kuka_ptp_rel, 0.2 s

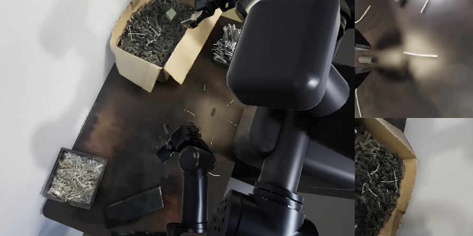R joints 23 -10 -24 -152 15 71 51, 354 -334 267, 78 20 -59, 27 -96 2, 107. L joints -4 34 -65 -119 138 -34 69, 160 3 33, -20 -37 -91, 87 -49 1, 26. Camera 162 197 953, 9 -23 -97, -93 -36 0

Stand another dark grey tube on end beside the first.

L: PTP_REL {A1 -0.37, A2 -0.41, A3 -0.29, A4 1.00, A5 0.11, A6 0.74, A7 -0.10}
L: GRIP(26.8)
